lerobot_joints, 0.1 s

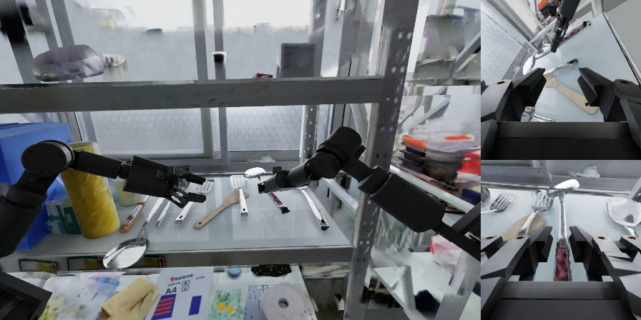R joints -4 86 34 -67 37 74 39, 766 -77 67, 80 23 -56, 25 -97 -3, 25. L joints -151 -78 117 -95 -64 79 47, 658 134 123, 42 -78 -46, -84 -13 -53, 49. Torso joints 124. Base. Camera 106 1 403, 95 3 -32, 2 -100 -2
{"right_j1.pos": -3.7, "right_j2.pos": 86.1, "right_j3.pos": 34.3, "right_j4.pos": -66.7, "right_j5.pos": 36.8, "right_j6.pos": 73.9, "right_j7.pos": 38.6, "right_grip.pos": 32, "left_j1.pos": -151.0, "left_j2.pos": -78.0, "left_j3.pos": 116.6, "left_j4.pos": -94.9, "left_j5.pos": -64.0, "left_j6.pos": 79.5, "left_j7.pos": 47.2, "left_grip.pos": 63, "t1.pos": 124.1, "forward.pos": 0.0, "left.pos": 0.0, "turn_left.pos": 0.0}

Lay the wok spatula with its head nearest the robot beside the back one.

{"right_j1.pos": -5.4, "right_j2.pos": 84.8, "right_j3.pos": 34.5, "right_j4.pos": -68.8, "right_j5.pos": 33.3, "right_j6.pos": 77.3, "right_j7.pos": 48.8, "right_grip.pos": 0, "left_j1.pos": -150.0, "left_j2.pos": -80.2, "left_j3.pos": 116.4, "left_j4.pos": -95.0, "left_j5.pos": -60.0, "left_j6.pos": 80.6, "left_j7.pos": 35.6, "left_grip.pos": 57, "t1.pos": 124.1, "forward.pos": 0.0, "left.pos": 0.0, "turn_left.pos": 0.0}
